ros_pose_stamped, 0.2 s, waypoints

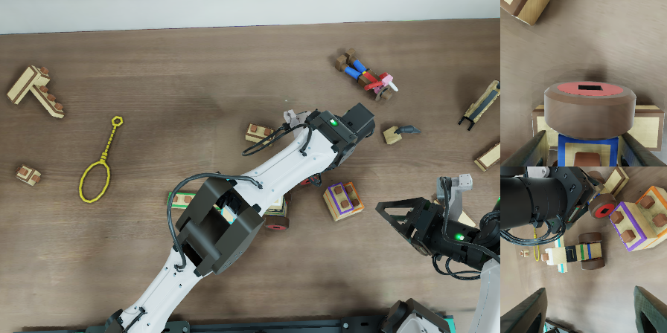R 195 -221 185, 52 62 -59, -22 -57 -80, 54. L 351 -94 43, 24 12 -96, 33 -94 -4, 42. Camera 29 31 896, 35 -1 -94, -3 -100 0
right_pose: {position: {x: 0.1954, y: -0.2211, z: 0.1846}, orientation: {x: -0.863, y: 0.218, z: -0.196, w: 0.411}}
right_gripper: {position: 0.0537}
left_pose: {position: {x: 0.3510, y: -0.0935, z: 0.0434}, orientation: {x: -0.978, y: -0.161, z: -0.128, w: 0.042}}
left_gripper: {position: 0.0422}

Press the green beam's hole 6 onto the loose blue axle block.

right_pose: {position: {x: 0.1766, y: -0.2268, z: 0.2156}, orientation: {x: -0.876, y: 0.140, z: -0.247, w: 0.390}}
right_gripper: {position: 0.0535}
left_pose: {position: {x: 0.3552, y: -0.0823, z: 0.1072}, orientation: {x: -0.976, y: -0.151, z: -0.149, w: -0.046}}
left_gripper: {position: 0.0421}
